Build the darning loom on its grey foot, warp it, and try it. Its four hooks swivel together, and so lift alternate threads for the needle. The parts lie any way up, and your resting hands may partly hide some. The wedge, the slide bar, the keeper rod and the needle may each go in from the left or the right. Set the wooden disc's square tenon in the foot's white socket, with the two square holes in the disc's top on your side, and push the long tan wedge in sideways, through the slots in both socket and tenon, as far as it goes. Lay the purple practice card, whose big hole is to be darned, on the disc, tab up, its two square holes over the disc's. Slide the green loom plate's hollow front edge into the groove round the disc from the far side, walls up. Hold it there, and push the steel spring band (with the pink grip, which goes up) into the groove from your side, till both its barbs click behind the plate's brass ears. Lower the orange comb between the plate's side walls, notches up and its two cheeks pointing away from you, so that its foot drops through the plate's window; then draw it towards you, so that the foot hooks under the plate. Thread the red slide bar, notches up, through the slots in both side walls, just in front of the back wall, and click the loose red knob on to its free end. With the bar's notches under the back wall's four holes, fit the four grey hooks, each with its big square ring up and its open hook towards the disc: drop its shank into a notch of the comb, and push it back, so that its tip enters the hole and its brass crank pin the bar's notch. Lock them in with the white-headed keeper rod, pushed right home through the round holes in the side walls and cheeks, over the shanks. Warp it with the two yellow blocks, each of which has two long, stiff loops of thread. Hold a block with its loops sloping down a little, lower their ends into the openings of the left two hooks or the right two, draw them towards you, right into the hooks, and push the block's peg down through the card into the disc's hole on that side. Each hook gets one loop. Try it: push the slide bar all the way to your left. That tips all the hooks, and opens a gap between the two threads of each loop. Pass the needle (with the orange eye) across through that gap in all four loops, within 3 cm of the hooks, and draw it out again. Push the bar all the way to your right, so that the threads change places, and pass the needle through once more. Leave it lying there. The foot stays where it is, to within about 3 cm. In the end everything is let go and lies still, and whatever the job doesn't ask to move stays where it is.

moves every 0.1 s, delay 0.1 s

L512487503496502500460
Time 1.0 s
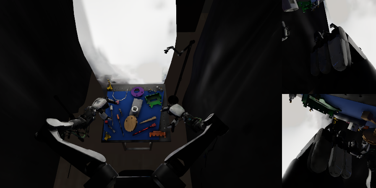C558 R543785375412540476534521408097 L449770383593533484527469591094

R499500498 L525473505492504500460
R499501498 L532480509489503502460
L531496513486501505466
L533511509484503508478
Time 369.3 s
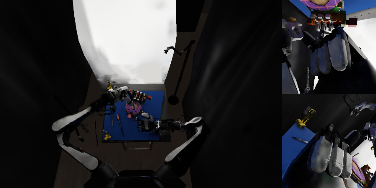C558 R496761367447438558582446518025 L484754394591537484502535594021

R501489498519499497500 L503504536509511510490
R501490498519499497500 L504507536509511510490
R501491497519499496500 L505510536508511510490
R502492498520500496500 L506512535508511510490
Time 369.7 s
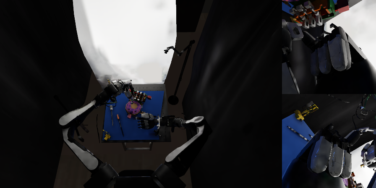C558 R496758365443428538579439504025 L483757408580554475514523596021

R502492498520500496500 L507513535509511509490
R502493498519499496500 L507514531509511510490
R502493498519499497500 L507515528508511510490
R502494499519500497500 L506516521508511510490
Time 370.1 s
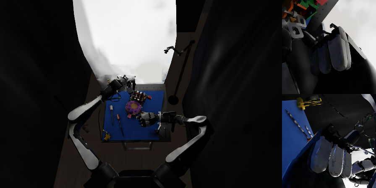C558 R497756364438423516576436487025 L484763420566569471528513595021

R502496500519500496500 L506516516508511510490
R503497500519500495500 L505510508505507506490
R504497501520500496500 L504503502
R505497502520500496500 L502501500
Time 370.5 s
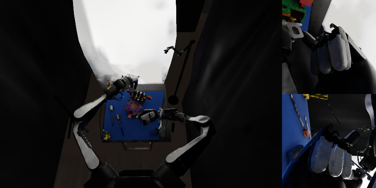C558 R497756363433426494572437470025 L486767424556577470537509593021

R504498503519500495500
R505499503519500495500
R505499504519500495500
R506500506519500495500
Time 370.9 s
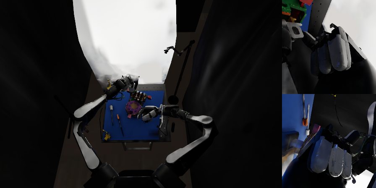C558 R499756363428436475568442455025 L486767424557577470537509593021

R507500507519500495500
R507500508519501495500
R508500508519501495500
R509501509519501495500
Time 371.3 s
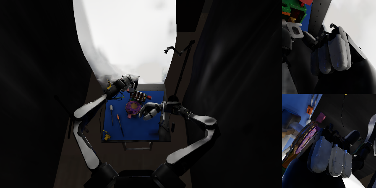C558 R501757365424450459564451441025 L486767424557577470537509593021

R509501510519501495500
R510501512518501494500
R510500512518501494500
R511500514519501494500
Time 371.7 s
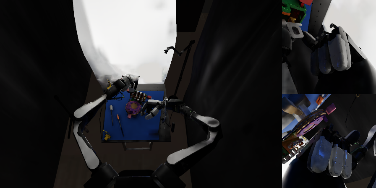C558 R505759369420470448560463429025 L486767424557577470537509593021

R512500515519501494500
R513500516519502493500
R513499516518502493500
R513498516517502494500
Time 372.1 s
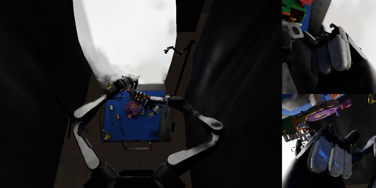C558 R509760374418493443557476421025 L486767424557577470537509593021

R513498515515502495500
R511498512511502496500
R509498509509502496500
R507498508507501497500
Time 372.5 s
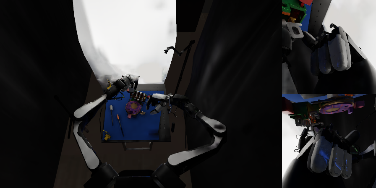C558 R513760379417509445554486417025 L486767424557577470537509593021

R506498506506501498500
R505499507506501498500
R506499507506501497500
R506498506506501497500
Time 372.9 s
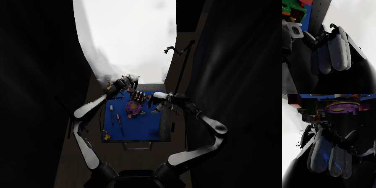C558 R515760381417516446553491416025 L486767424557577470537509593021

R505498505504501498500
R502498502
hold
hold
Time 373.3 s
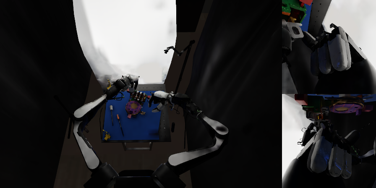C558 R516760382417519447553493415025 L486767424557577470537509593021

hold
L500503500
L500506500
L500508500
L500508500
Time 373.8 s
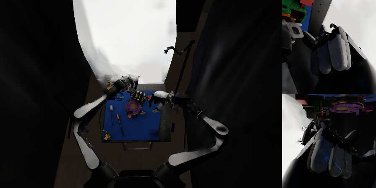C558 R516759382417520447553493415025 L486769424557577471537508593021

L500505500
L500503500
L500504500
L500504500
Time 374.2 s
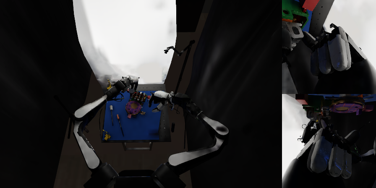C558 R516759382417520447553493415025 L486770424557577471537508593021

L500504500
hold
hold
hold
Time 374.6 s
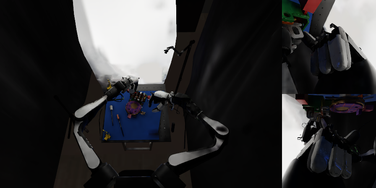C558 R516759382417520447553493415025 L486771424557577470537508593021

hold
L500500501499500499490
L500500501498500499490
L501500503
L502501503
L503500504
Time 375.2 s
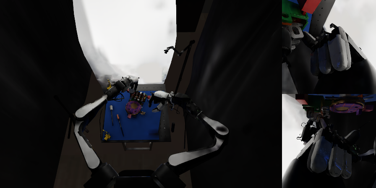C558 R516759382417520447553493415025 L486772425557576470536509593021

L502499504
L502499504
L502499503
L501499502
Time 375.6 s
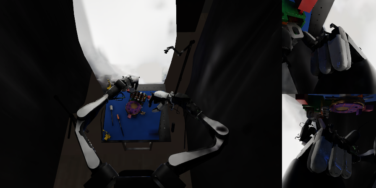C558 R516759382417520447553493415025 L487772426557576469536510593021

hold
hold
hold
hold
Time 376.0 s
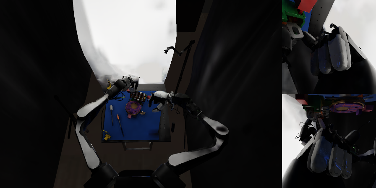C558 R516759382417520447553493415025 L487772426557576469536510593021

L501500501500500499522
L501500501500500499522
L501500501500500500517
L500501499500500500511
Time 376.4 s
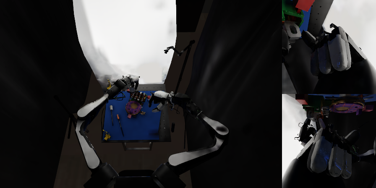C558 R516759382417520447553493415025 L487772426558576469537510593030

L499501499500500500508
L498502499499500500506
L499501500499500500505
L499500500500500500505
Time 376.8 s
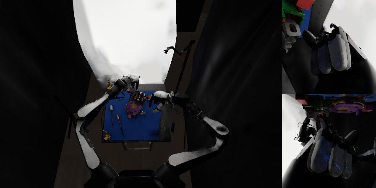C558 R516759382417520447553493415025 L487772426558575469537510592033

hold
hold
hold
hold
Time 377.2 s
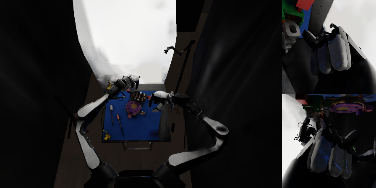C558 R516759382417520447553493415025 L487772426558576469537510592034

R496502512504496496500 L500497500
R491505524508491492500 L500493500
R481498532508491493500 L501490500
R474491532506492495500 L501488500
R472488529505492496500 L500489499
